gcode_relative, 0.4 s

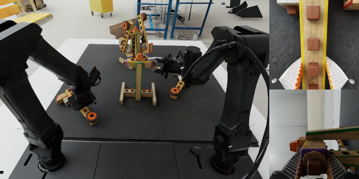R 389 -62 208, 26 97 0, 0 0 -100, 31. L 267 267 39, 31 30 -90, 69 -72 0, 31. Camera -218 11 557, 77 0 -64, 1 -100 1

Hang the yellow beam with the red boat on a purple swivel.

T1 G91 G1 X-2.0 Y0.4 Z1.0 A0.0 B0.0 C0.5 S19.6
T2 G91 G1 X2.4 Y-1.0 Z22.5 A-0.3 B0.2 C0.1 S20.0
